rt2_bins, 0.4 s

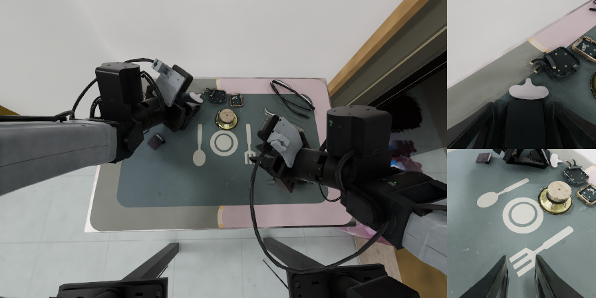R 280 -75 54, 39 64 -67, 84 -54 -3, 28. L 441 87 15, 60 -54 -59, -66 -75 2, 60. Camera 171 20 453, 30 -5 -95, -5 -100 4

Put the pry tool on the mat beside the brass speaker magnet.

0 128 128 128 129 127 128 180 134 123 127 129 128 127 97
